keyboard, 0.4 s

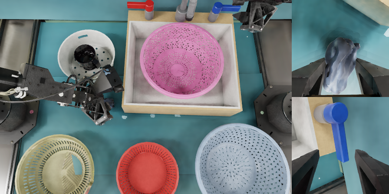R 281 494 426, -26 82 51, 18 -47 86, 43. L -136 649 164, 27 95 13, 50 -2 -87, 34. Camera 677, 0 96 28, 100 0 0

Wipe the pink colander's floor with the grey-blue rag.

R> d2 w11 k1 e3 j1 L> f1 x34
